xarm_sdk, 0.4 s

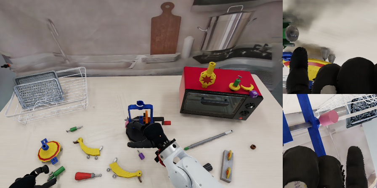R 405 48 131, -2 95 -32, -96 -10 -25, 52, tips -23 -121 197, -14 -193 196, -4 -127 90, 6 -125 86, 10 -127 69. L 282 379 31, 44 -37 -82, 63 77 -1, 36, tips -32 135 191, -24 176 184, -11 134 94, -1 132 79, 10 126 67. Camera 95 -10 697, 69 2 -72, 0 -100 -3
right.set_servo_cartesian([404.7, 47.8, 131.3, -142.1, 66.0, -48.5])
right.set_gripper_position(495)
right.move_thumb(-23.3, -121.1, 197.4)
right.move_index(-14.2, -193.1, 195.8)
right.move_middle(-3.8, -127.0, 90.2)
right.move_ring(6.4, -125.3, 85.8)
right.move_little(10.3, -126.6, 69.4)
left.set_servo_cartesian([281.7, 379.4, 31.5, -179.6, 34.9, 140.9])
left.set_gripper_position(339)
left.move_thumb(-31.7, 134.7, 190.8)
left.move_index(-24.3, 176.1, 184.2)
left.move_middle(-11.0, 134.0, 94.4)
left.move_ring(-1.4, 131.8, 79.5)
left.move_little(9.9, 125.6, 67.0)

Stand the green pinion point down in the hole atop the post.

right.set_servo_cartesian([404.9, 47.7, 131.4, -142.1, 66.0, -48.5])
right.set_gripper_position(511)
right.move_thumb(-23.0, -121.1, 197.4)
right.move_index(-13.8, -192.6, 195.7)
left.set_servo_cartesian([285.7, 376.1, 20.1, -179.4, 35.1, 141.0])
left.set_gripper_position(327)
left.move_thumb(-31.5, 134.8, 190.8)
left.move_index(-24.2, 175.9, 184.1)
left.move_ring(-1.4, 131.8, 79.4)
